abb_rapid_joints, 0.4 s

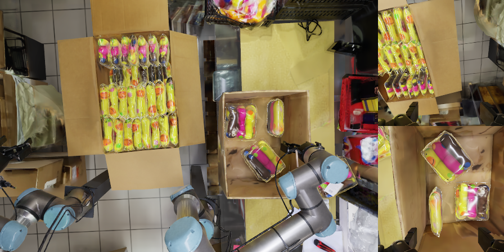R joints 35 -87 93 -101 -83 -59, 441 -667 447, 15 0 -99, -7 100 -2, 88. L joints 73 -126 111 -103 -81 -15, 376 391 568, 49 1 -87, 0 100 1, 88. Camera 521 -227 1491, -4 0 -100, 9 -100 -1
T_ROB_R: MoveAbsJ [35.2,-87.4,92.7,-100.6,-83.3,-58.5], vmax, fine, tool0;
T_ROB_R: g_MoveTo 87.6;
T_ROB_L: MoveAbsJ [72.7,-126.4,111.4,-103.2,-81.2,-14.8], vmax, fine, tool0;
T_ROB_L: g_MoveTo 87.6;

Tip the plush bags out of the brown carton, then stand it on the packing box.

T_ROB_R: MoveAbsJ [31.0,-71.5,85.5,-102.6,-89.2,-65.5], vmax, fine, tool0;
